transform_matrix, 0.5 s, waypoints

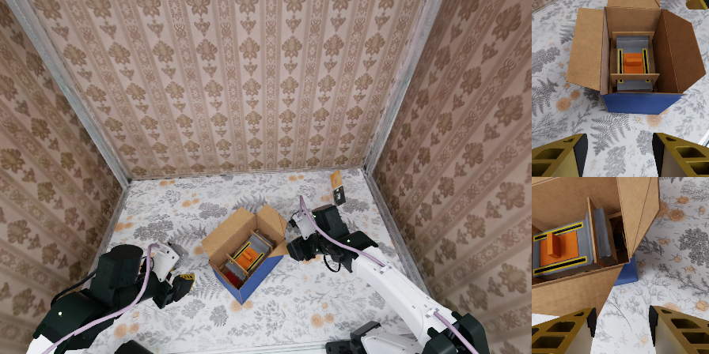R 275 -148 178, 43 48 -76, 56 -80 -18, 40. L 178 167 262, 53 -53 -66, -71 -71 0, 49. Camera -89 -35 896, 67 -4 -74, -7 -100 -1
right matrix: 0.703 0.564 0.433 0.275 0.352 -0.805 0.478 -0.148 0.618 -0.184 -0.765 0.178; gripper: 0.040
left matrix: 0.470 -0.708 0.527 0.178 -0.469 -0.706 -0.530 0.167 0.748 0.002 -0.664 0.262; gripper: 0.049

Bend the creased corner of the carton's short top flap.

right matrix: 0.611 0.505 0.610 0.311 0.043 -0.790 0.612 -0.145 0.791 -0.347 -0.504 0.200
left matrix: 0.470 -0.708 0.527 0.178 -0.469 -0.706 -0.531 0.167 0.748 0.002 -0.664 0.262; gripper: 0.050
